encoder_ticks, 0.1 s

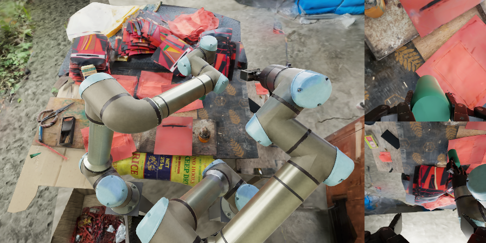R joints 47 -136 110 -103 -56 -35, 388 -253 520, 76 6 -65, -9 100 -1, 87. L joints 47 -63 79 -107 -91 -11, 578 -88 169, 0 0 -100, 52 85 0, 50. Camera -118 -14 1054, 48 3 -88, 6 -100 0
2588,505,3298,871,1410,1652,87,2578,1331,2944,834,1017,1919,50

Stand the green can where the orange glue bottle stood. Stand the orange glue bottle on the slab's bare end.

2757,603,3175,786,1197,1900,88,2542,1401,2854,859,1020,1910,10
